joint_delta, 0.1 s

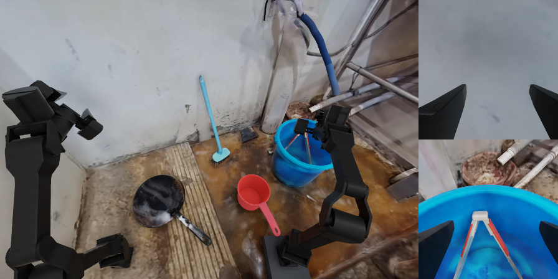R joints -21 90 80 -26 0 1, 432 -479 251, 76 -30 -58, -37 -93 -1, 86. L joints 15 70 93 -36 0 -119, 351 403 455, 94 25 -23, 6 52 85, 63. Camera -95 -11 796, 65 -1 -76, -1 -100 0

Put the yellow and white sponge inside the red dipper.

R433508591382506522500 L500500500500500500501
